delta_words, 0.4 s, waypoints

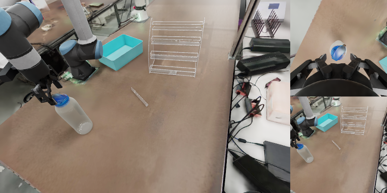R -395 387 374, 0 100 0, -17 0 99, 85. Camera 661, -8 76 65, 99 11 0

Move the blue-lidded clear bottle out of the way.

R right 1 down 34 tipaway 0
